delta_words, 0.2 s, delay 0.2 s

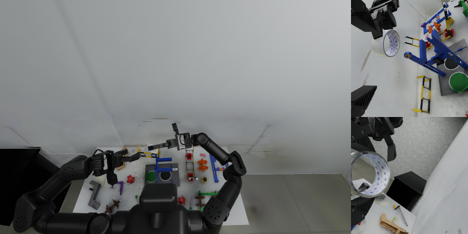R -149 865 498, -97 22 -13, 12 84 54, 87. L -227 831 454, 53 55 64, -84 40 36, 107. Camera 1232, 2 74 67, 100 -2 0

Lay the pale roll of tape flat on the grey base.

R right 57 down 29 away 14 tipaway 14 ccw 9 tipright 3 close 40 L left 26 down 19 near 2 tipnear 14 ccw 8 tipright 7 close 1
